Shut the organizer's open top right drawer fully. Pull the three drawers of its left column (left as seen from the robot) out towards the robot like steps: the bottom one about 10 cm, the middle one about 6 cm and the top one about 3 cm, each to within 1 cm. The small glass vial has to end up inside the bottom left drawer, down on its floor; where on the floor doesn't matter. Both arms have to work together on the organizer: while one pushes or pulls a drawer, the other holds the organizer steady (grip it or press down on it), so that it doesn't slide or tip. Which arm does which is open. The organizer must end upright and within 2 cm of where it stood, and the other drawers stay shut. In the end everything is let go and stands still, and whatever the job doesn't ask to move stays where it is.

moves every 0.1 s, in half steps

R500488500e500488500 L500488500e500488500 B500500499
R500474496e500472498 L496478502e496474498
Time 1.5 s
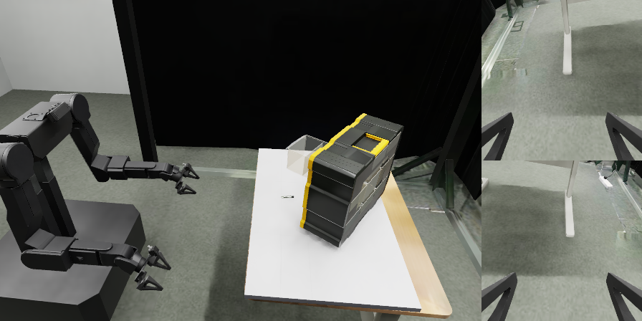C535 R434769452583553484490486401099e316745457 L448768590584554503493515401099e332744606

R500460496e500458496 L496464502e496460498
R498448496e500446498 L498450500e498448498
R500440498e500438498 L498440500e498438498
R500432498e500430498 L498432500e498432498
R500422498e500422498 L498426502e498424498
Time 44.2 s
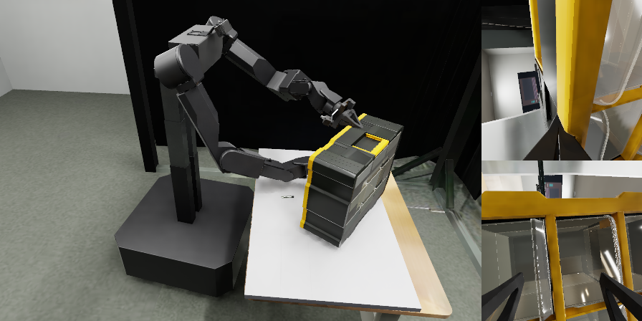C535 R604690523595477478478403505084e493673508 L609644514573534440474594521000e557639617

R512498490 L488558508511500509500
R511496489 L488558508509500510500
R515494486e520486490 L485558506509502510500
R500500500500500500500 L487558506509502510500
R500500500500500500500 L487558506509502510500
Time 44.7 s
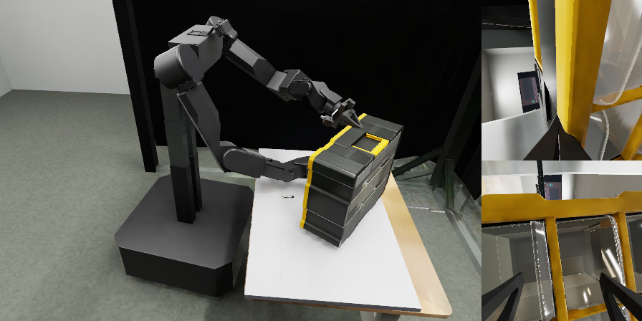C535 R605690523595477478477403503084e494672508 L609644514573534440474594522000e557639617

L487554506509502510500
R499502496 L487554506509502510500
R499500496 L487554506509502510500
R496496495496502501486 L487554506509502510500
R494484493492502500486 L487554506509502510500
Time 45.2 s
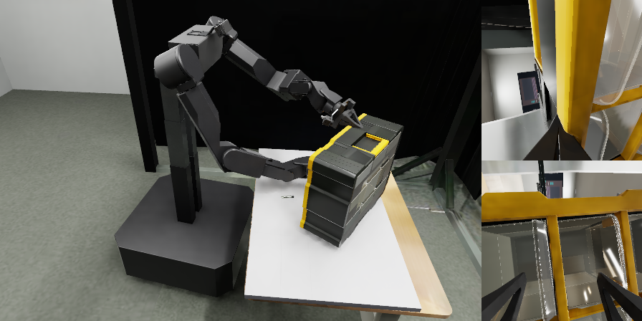C535 R605690523595478476478402503074e494672508 L609644514573534440474594522000e557639617

R498468501493500498476 L487554506509502510500
R499468496497498497485 L487552506508500508500
R498466494500498492492 L487552506508500508500
R504462491500500492500 L487554506509502510500
R504464491500500492500 L485554504509502510500
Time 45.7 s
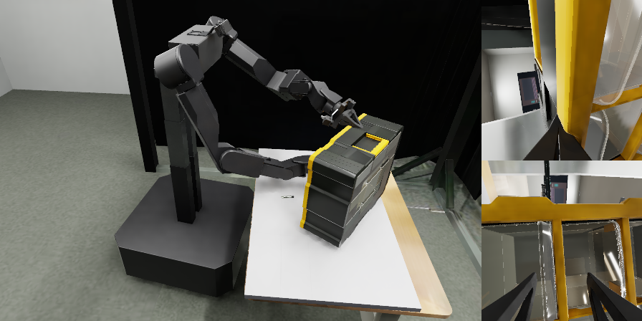C535 R604692525596482477483402505055e493673507 L609644514572534440474594522000e557639617

R504466491499500490500 L487554506508502508500
R498470494499500490500 L487554504508502508500
R497474497500500492500 L487554506508500508500
R488476503498500492500 L487554506508500508500
R479478514498500492500 L485556506509502510500
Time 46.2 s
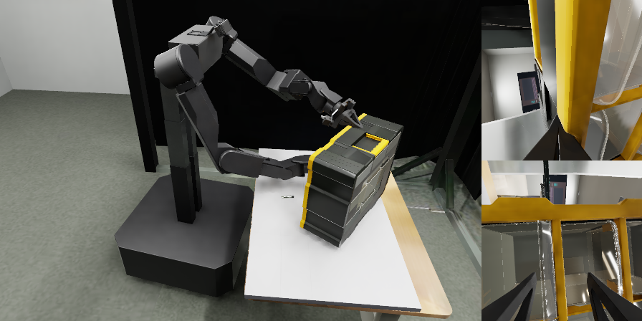C535 R602691526595481477482402506056e491674507 L609644514572534440474594522000e557639617

R469478523500498492500 L485558506509502510500
R464478527500498492500 L487558506508502508500
R457478531500498494500 L487558506508502508500
R457478531500498494500 L488558508509500510500
R470478521500498492500 L488560508508500508500
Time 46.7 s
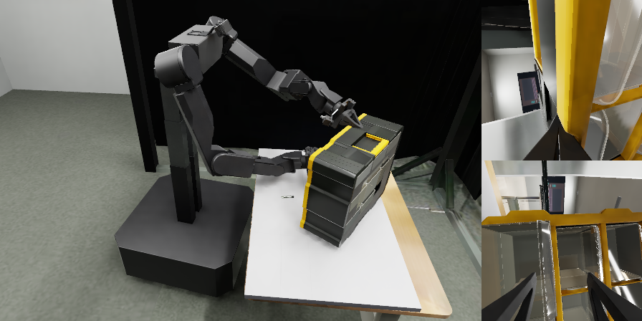C535 R593691533595480477481402505056e484678509 L609644514572534440474594522000e557639617

R477480515500498494500 L487560506508500508500
R477484515 L487560506509500510500
R474480520498498494500 L488562508511502509500
R481480514498498494500 L487562506511502509500
R486480508 L488562508510500508500
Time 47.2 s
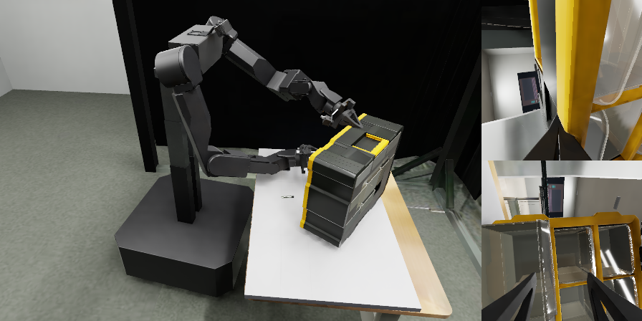C535 R589691537595480476481402505056e480679510 L609644514572534440474594521000e557639617

R486484508 L488562508510500508500
R484482509500498494500 L488560508511502509500
R486482508500498494500 L487562506509502510500
R488482508 L488560508510500508500
R489482505 L488560508510500508500
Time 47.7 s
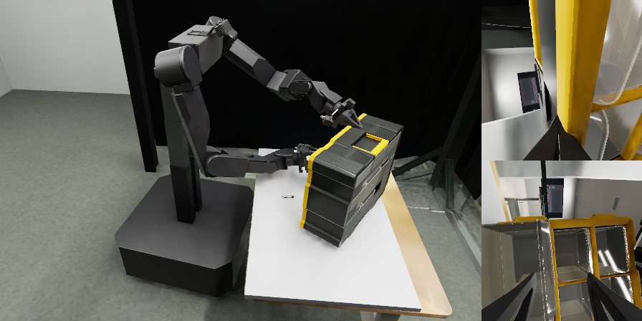C535 R587691539595479477480402505056e479680510 L609644514572534440474594521000e557639617

R488484508 L488560508511500509500
R491484505 L487562506509502510500
R494482502 L487560506509502510500
R496482501 L488560508510500508500
R496482499 L488560508510500508500
R500500500500500500500 L488560508511500509500
L487560506511502509500
L487560506509502510500
L488560508508500508500
L488558508510500508500
L488560508511500509500
L487560506511502509500
L487558506509502510500
L488558508509500510500
L488558508510500508500
L487558506508502508500
L487556506509502510500
L488558508511500509500
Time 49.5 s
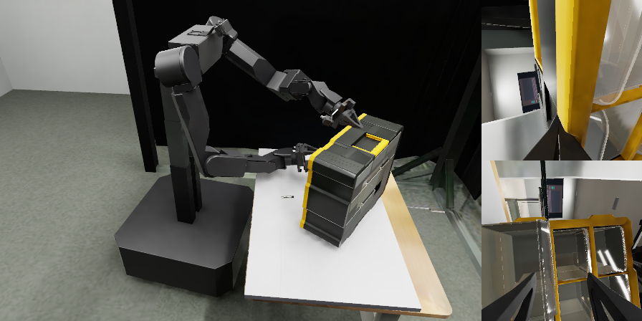C535 R586691539595479477480402505056e478680510 L609644514572534440474594521000e557639617

R496502501500500500517 L488558508510500508500
R493506504499500498517 L487556506509502510500
R489510507499500498527 L487556506509502510500
R488518510499498502518 L488556508510500508500
R476522517497498503519 L488556508510500508500
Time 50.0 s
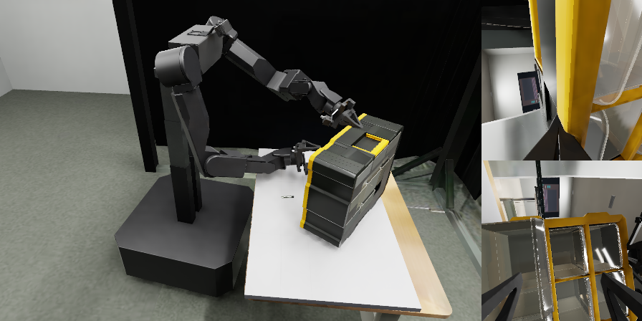C535 R584691539594476476476403505089e477681510 L609644514572534440474594522000e557639617

R466520526499500502511 L487556506509502510500
R458518528504500507505 L487556506509502510500
R456508529509502510500 L487554506508500508500
R461492517517504510494 L487554506508500508500
R466490503524508512494 L487554506509502510500
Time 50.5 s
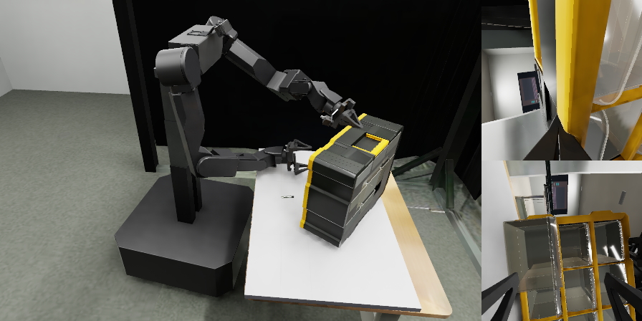C535 R576695544595485472485401499093e469683513 L609644514572534440474594522000e557639617

R472488489527510515487 L487554506509502510500
R477488477530514519491 L487554506508500508500
R480482472530514517487 L487554506508502508500
R479482470531514516492 L487554506509502510500
R477484471530514517487 L487554506511500509500
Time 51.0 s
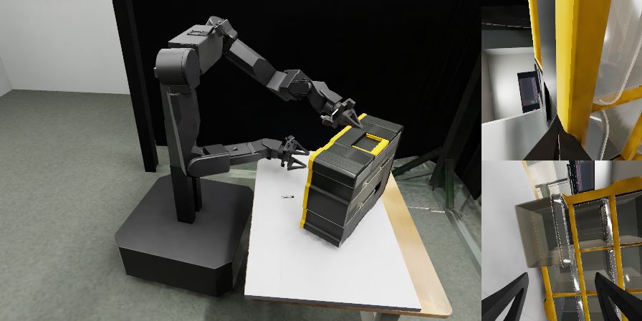C535 R571695538592512462502403475071e461685514 L609644514572534440474594522000e557639617

R477486471530514517492 L487554506508500508500
R477486471530514519487 L485554504508502508500
R479484470530514519492 L487554506508502508500
R480482474530514517488e488500503 L487554504508502508500
R481484476530516517493e493500504 L487556506508500508500
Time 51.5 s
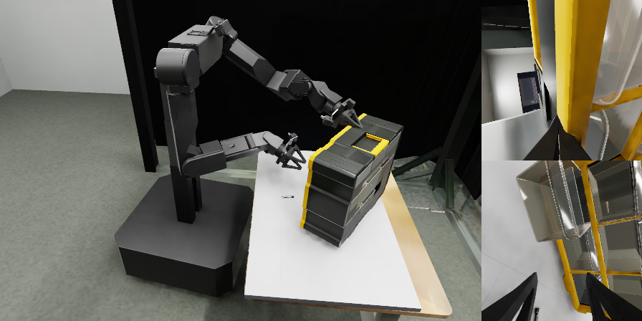C535 R565697531581541457517415451051e457685515 L609644514572534440474594522000e557638617

R480488474530514517493 L487556506508500508500
R481490468529514515500 L487558506508502508500
R479492468529516515500 L487558506508502508500
R477500471531516516500 L487560506508500508500
R477502469532514518500 L487560506508500508500
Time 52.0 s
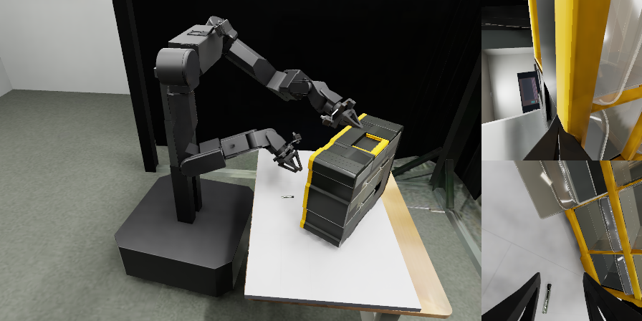C535 R560699524566565463524435428047e456686516 L609644514572534440474594522000e557639617

R474502466530514519500e496500499 L487562506508502508500
R477500463528516517500 L487562506508502508500
R481498462525514516500 L487562506509500510500
R484498457525516516500 L488564508511500509500
R488494458527516515500 L487564506511500509500
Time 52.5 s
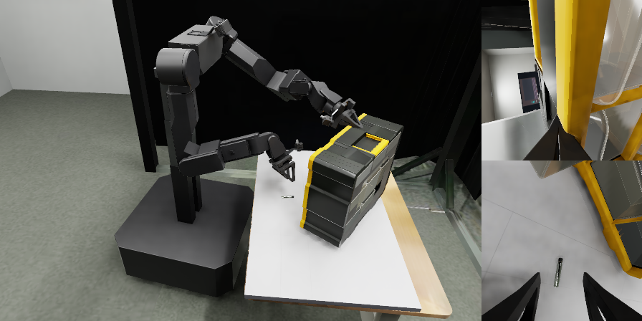C535 R552703517548584474525458413047e454686516 L609644514572534440474594522000e557639617

R490496463527516515500 L487564506509502510500
R492502465527516515500 L487564506509502510500
R497514476528514517500 L488566508511500509500
R501524481524512518500 L488566508511500509500
R506520490520508513500 L488566508511500509500
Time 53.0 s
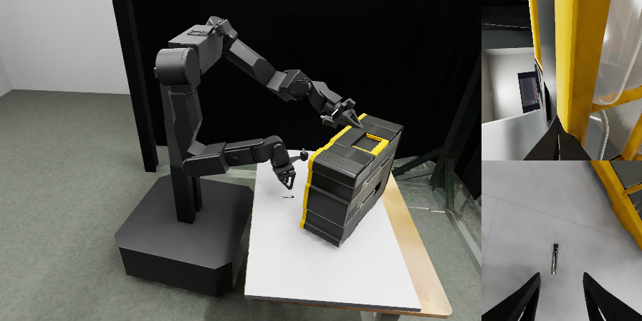C535 R549705509531595491518485403047e459685514 L609644514572534440474594522000e557639617

R507518496515506510500 L488566508509500510500
R507516496513506509500 L487566506511500509500
R508514500513506509500e511464366 L488566508511500509500
R510508499512506507500e513462351 L488566508511502509500
R498518463489492511500 L487566506511502509500
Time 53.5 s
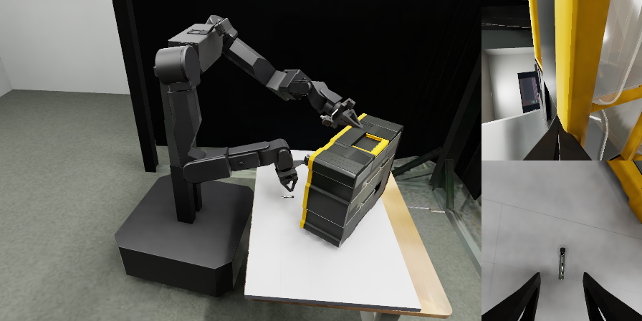C535 R550708509524597500513497401047e461680499 L609644514572534440474594522000e556638617

R500520484505502509500 L488566508511500509500
R505512509505500505500e512500484 L488568508511500509500
R508504506e510500485 L488566508511500509500
R506500500 L488568508511500509500
R503502489 L487568506509502510500
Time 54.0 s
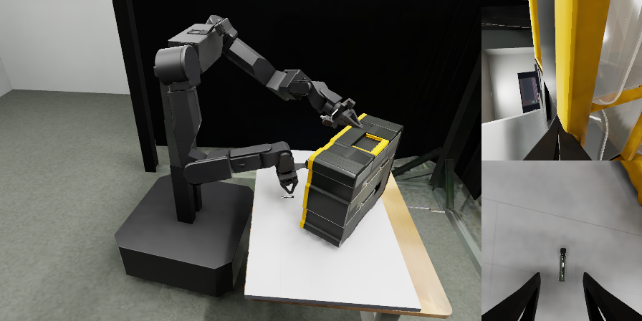C535 R550710510521598503512501401047e462678496 L609644514572534440474594521000e556638617

R503502489 L487568506509502510500
R503502489 L488568508511500509500
R502500491 L488570508511500509500
R503500495 L488570508511500509500
L488570508511500509500
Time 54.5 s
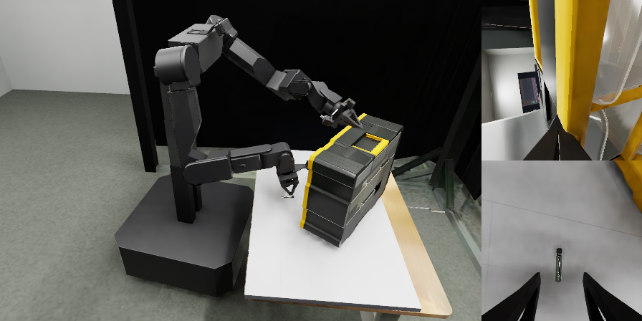C535 R550710509521598503512500401047e463678495 L609644514572534440474594521000e556638617

L488570508511500509500
L488572508511500509500
L488572508511500509500
R496518501 L488572508511500509500
R493532504500504500500 L488572508511500509500
R487532504 L488572508511500509500
R486532508501502504495e490500492 L488572508511500509500
R485536512501502504495e489498489 L488574508511500509500
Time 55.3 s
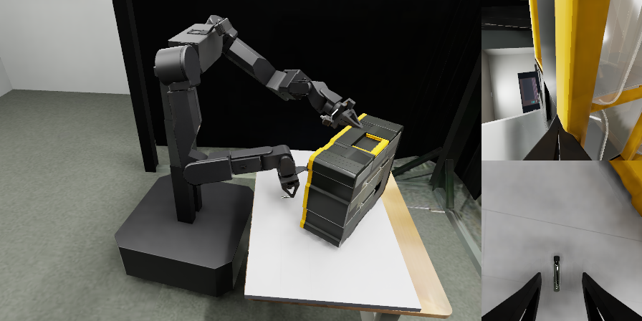C535 R552713509524597502510500400043e463678495 L609644514572534440474594521000e556638617

R480538510 L488574508511500509500
R483530505 L488574508511500509500
R484526509 L488574508511500509500
R484530509 L488574508511500509500
R484532509501500504500e492496488 L488574508511500509500
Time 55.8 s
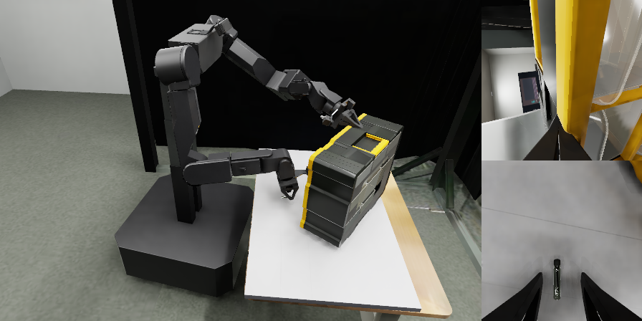C535 R552717509524597502509500400042e462677493 L609644514573533440474594521000e556638617

R484532509e494496485 L488574508511500509500
R482528503 L488576508511500509500
R490516503 L488576508511502509500
R491512507 L488576508513502509500
R489510507 L488574508513500511500
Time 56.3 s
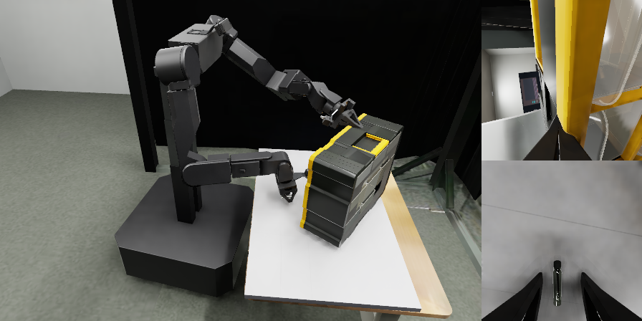C535 R551720509523597502509500400042e462677492 L609644514573533440474594521000e556639617

R489510507 L488574510513500511500
R489510507 L488574508511500511500
R489510507 L488572508511500511500
R489510507 L488570508513500511500
R489510507 L488570508511500511500
R491506507501500502495 L487568506511502511500
R491502507501500502495 L488568508511502511500
R492502508501500502490 L488566508511500509500
R492502508500498500490 L488566508511500509500
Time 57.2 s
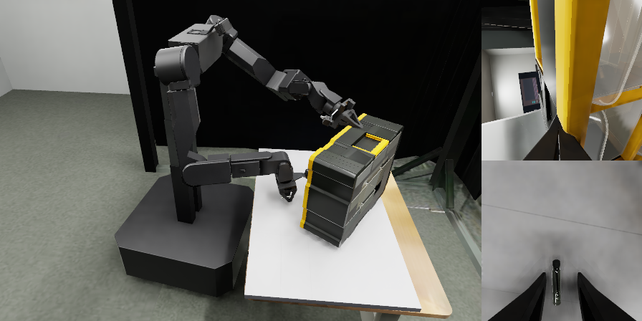C535 R550720509522598502508500400031e462677492 L609644514572533440474594521000e556638617

R494504508500498500490 L488564508511500509500
R492504508500498500490 L488564508511500509500
R492504508501498502490 L487564506511502509500
R492504508501498502490 L485564506511502511500
R494504508500498500491 L488562508511500509500
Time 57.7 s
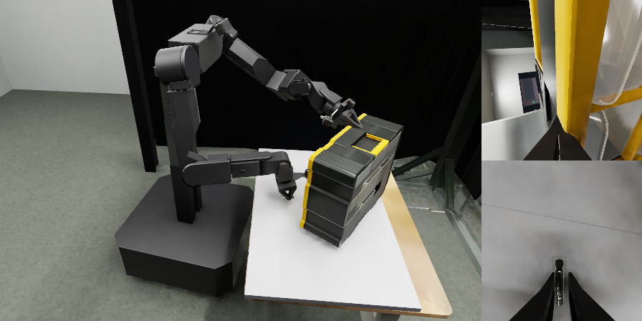C535 R550720509522598502508500400012e462677492 L609644514572533440474594521000e556638617

R494504508500500500493 L487562506511500509500
R493504506500500500495 L487562506511502509500
R497504505500498500495 L487562506511502509500
R499504504501500502495 L488562508511500509500
R499504502501500502495 L488560508511500509500
R499504502500500500505 L487560506509502510500
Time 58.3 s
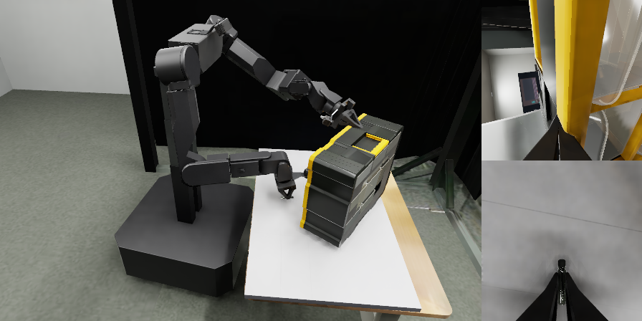C535 R550720509522597502509500400008e461677492 L609644514572534440474594521000e556638617

L487560506509502510500
R499502502 L488560508511500509500
R498504501 L488560508511500509500
L487558506509502510500
R504480505500496500500 L487554506509502510500
R508458508499492502500 L487550506509500510500
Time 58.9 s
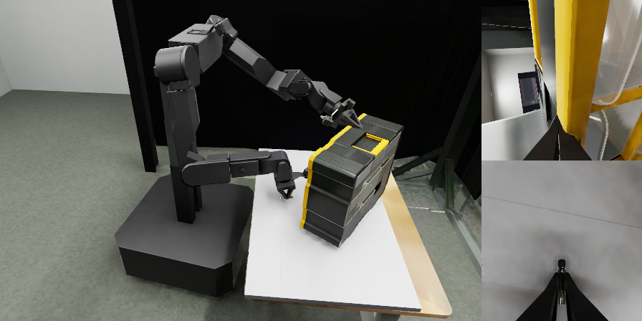C535 R548720510519598502510500400008e463676491 L609644514572534440474594522000e556638617

R527436515498488499500 L487536506509500510500
R548422516496484495500 L487522504508502508500
R571408516493480491500e587450439 L487500506506502507500
R576408518493476491500e613410400 L487476506504502505500
R572410505484468494500 L493456519
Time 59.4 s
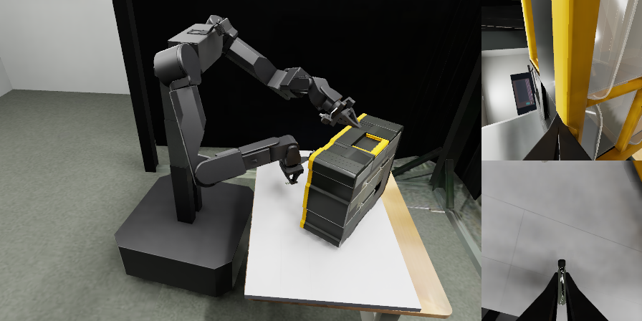C535 R555706517516599503527498404008e477667481 L607644515570542442469591528000e557636617

R571414501484470496500 L499440534
R567430516489474499500e606402458 L513442561
R561442510487476499500e594408471 L522446577496498495500
R551458490488486501500 L516468570
R547464491492488500500 L510476566497500497514
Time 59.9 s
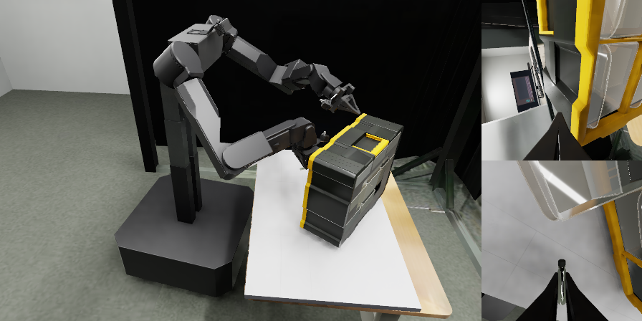C535 R567693521515599498547492412008e498647473 L609636528570542442468591528000e559634628

R547468503494486502500e556444499 L507480569497502497505
R551464513494486500500e565434503 L511484582
R550462507493490496500 L509490560
R547470514497490497500 L504500557495502497507
R547478520496486501500 L501508562495504497508
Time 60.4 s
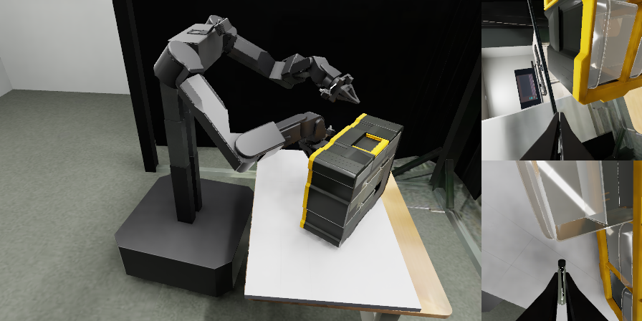C535 R574689524512599495558489419008e508637474 L611633542569539439471592526002e557634641

R547480520496486501500e559436519 L509510578496500495506
R559470517496486499500e566422519 L511514578493502491511
R563470503489484497500 L506518573488506489511
R548484509496492499500 L503526562493504491507
R539494514496492501500e541456528 L504532557495504491514
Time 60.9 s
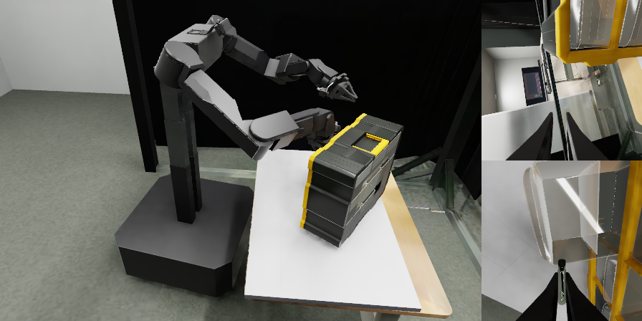C535 R582688529510599494568489427008e518627479 L614636558569530434479596520016e551636658

R537496514496490499500e541448528 L501520548490508488514
R547482504491492496500 L500534552493506491509
R536478502 L500530537
R528488505499498498500 L501522527497502497513
R527490507499494498500e524462518 L501514525495504495513
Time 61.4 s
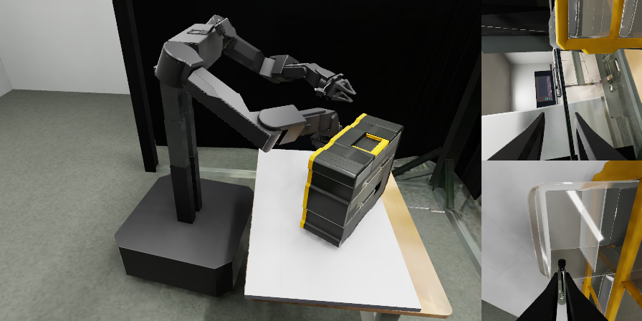C535 R586690531509599493573488433008e524622484 L614638565567519428487598514034e546637667

R529486507e526454520 L503526534499500496508
R532476497495496495500 L507528533499498498500
R528478505 L508520529499500498500
R522486506499498496500 L507518527499500498500
R523486508e517470518 L508518529499498498500
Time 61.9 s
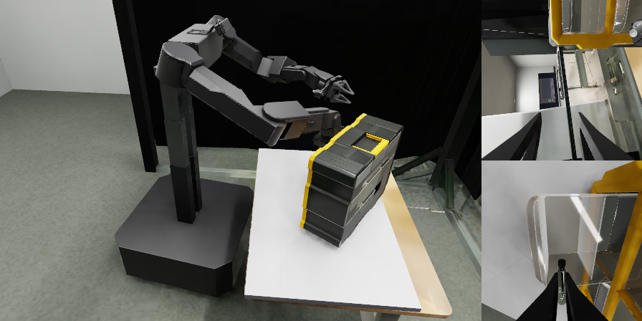C535 R589690532509599492575488435008e527617487 L614641569566515426490599511038e543638671

R524484506499496496500e520466519 L508520529499498498500
R527476499495496495500 L507516525
R523476502 L508512523
R518482503 L507508517
R517482502 L506508513
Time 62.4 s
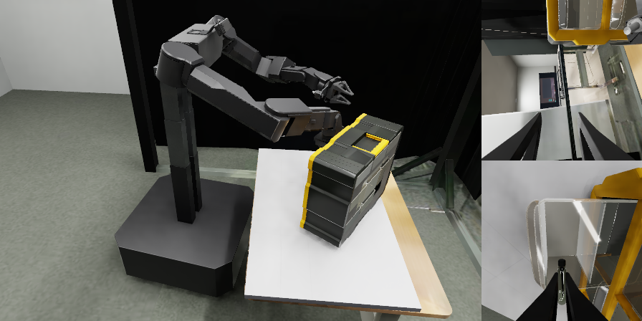C535 R590690532509599491576487437008e529615489 L614642571565514426491599511038e542639672

R517482502 L506508513
R517480502 L506508513
R513482503 L506508513
R509488502 L505506511
R502498501 L502504508
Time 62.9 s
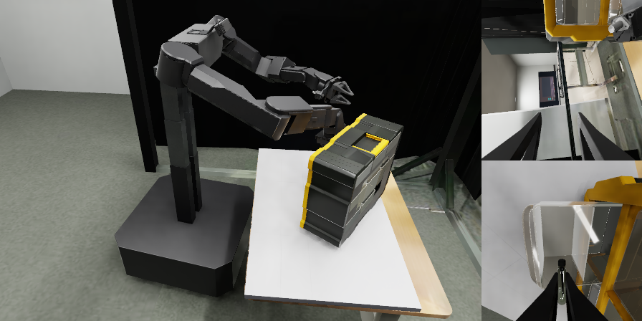C535 R592688532511599491576486437008e530613489 L615643572566515426491599511038e541639672

hold
hold
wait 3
R502506499
R505512496
R505514496
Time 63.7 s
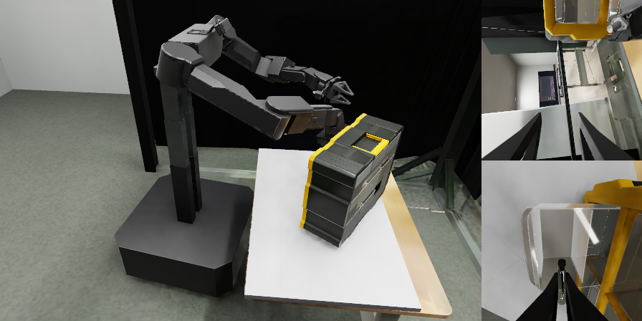C535 R593688533511599491576486437008e530613490 L615643573566515427491599511038e541639673

R503518495
R501522496
R500522494e507496510
R498524494e508496512
R499522490
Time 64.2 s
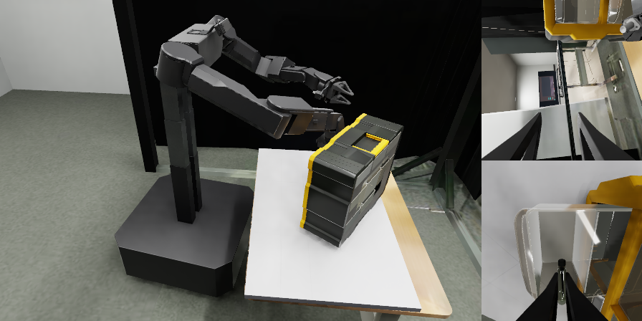C535 R593693532511599492576486437008e531613492 L615643573566515427491599511038e541639673

R508512492
R504514493
R501518496
R497520497
R497522497
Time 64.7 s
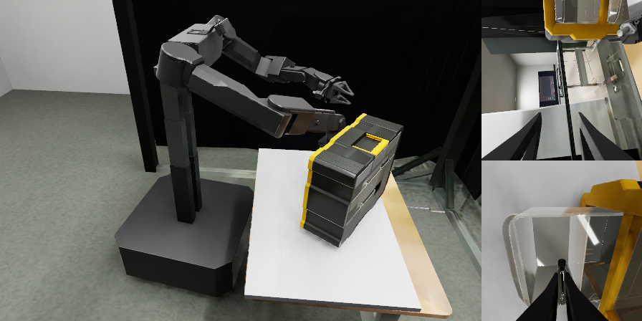C535 R595694531512599492576485436008e532614493 L615643573566515427491599511038e541639673

R495526497
R495526495
R491530498
R491534496
R491532496
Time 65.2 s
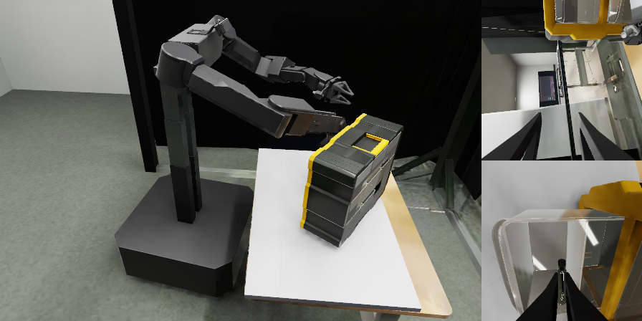C535 R596696531513599492576485436008e532614495 L615643573566515427491599511038e541639673

R489532497
R491532496
R491530498
R489532497
R491532496
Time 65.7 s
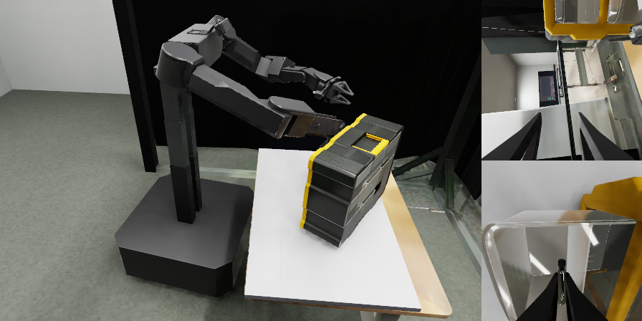C535 R597699531513599492576485436008e532616497 L615643573566515427491599511038e541639673

R489532497
R489532499
R491532498
R491530498
R491530496
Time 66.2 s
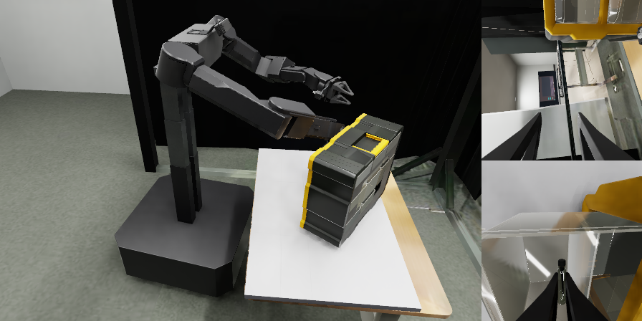C535 R597703530513599492576485436008e533618499 L615643573566515427491599511038e541639673

R491532496
R489532497
R489532497
R489532497
R491530496
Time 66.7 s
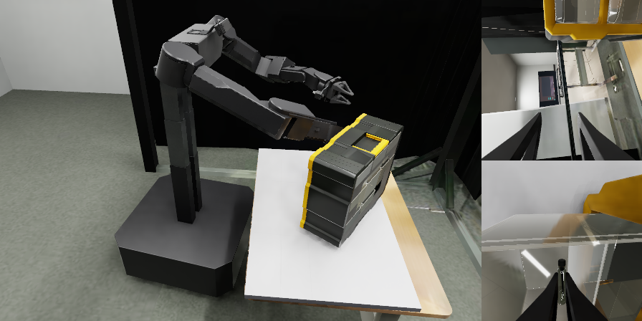C535 R598706530513599492576485436008e533619500 L615643573566515427491599511038e541639673

R489526497
R489520497
R487516499
R487516499
R488516501
R490514501
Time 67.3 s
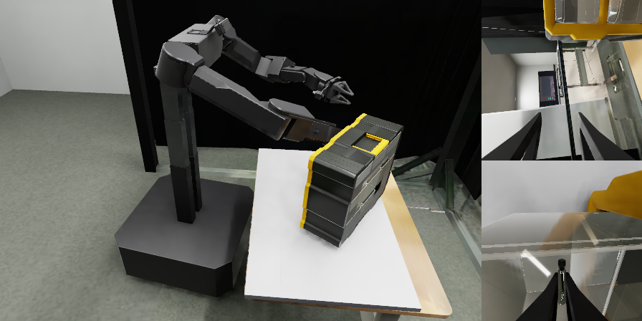C535 R597708530512599491576485436008e533620501 L615643573566515427491599511038e541639673

R494508500
hold
hold
hold
R499502498501502502514
R499502498501502502508
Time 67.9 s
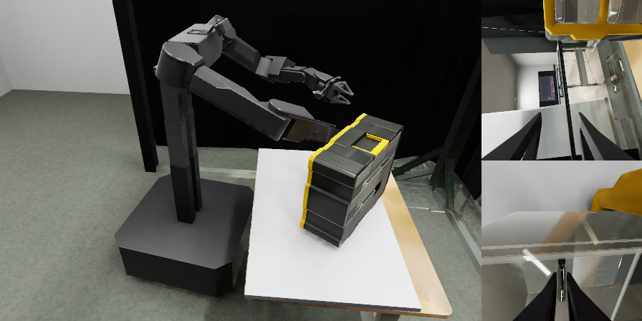C535 R596709530511599491576486437014e533621501 L615643573566515427491599511038e541639673

R503496497
R505490495
R507478494
R509468493
R509454502
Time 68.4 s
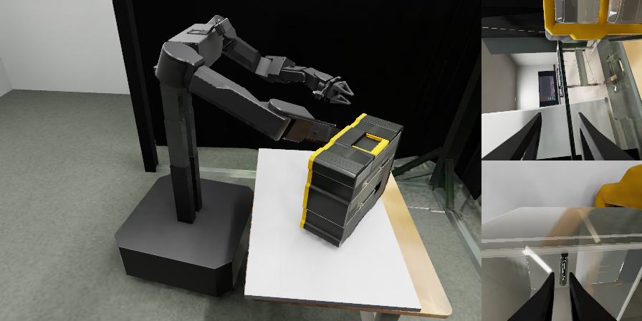C535 R595708530509599490576487437016e533621501 L615643573566515427491599511038e541639673

R511438501
R508430500
R501430504
R497432511
R497432513503496497500
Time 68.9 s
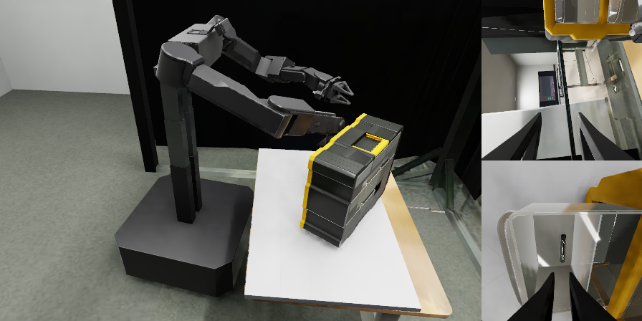C535 R594695531509599490576487437016e532615495 L615643573566515427491599511038e541639673

R502450506
R506470500
R505486496
R503488495
R503488495
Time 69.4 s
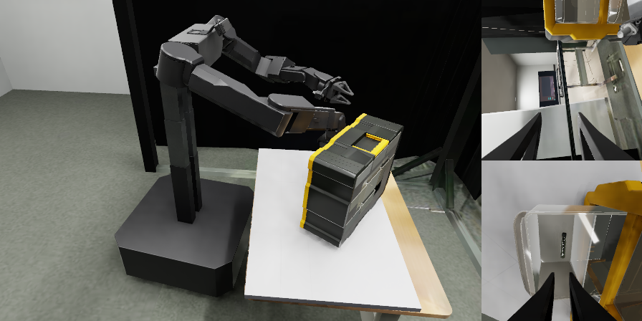C535 R594692532510599491577487438016e532612493 L615643573566515427491599511038e541639673

R503488495
R505488496
R506490498
R502494501
hold
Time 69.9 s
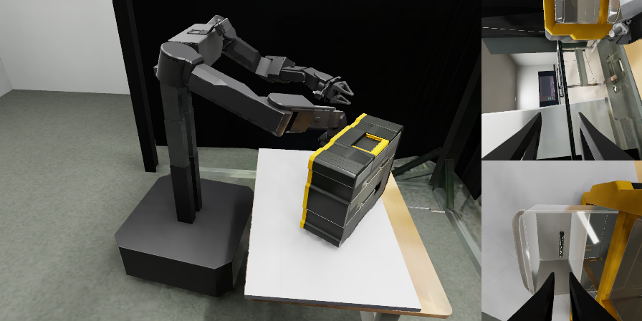C535 R594690532510599491577486438016e531612492 L615643573566515427491599511038e541639673

hold
hold
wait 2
R484480488501500489500 L496506495498500499505
R467458478501500481500 L493512491497500497505
R468462482500496485500 L491514490
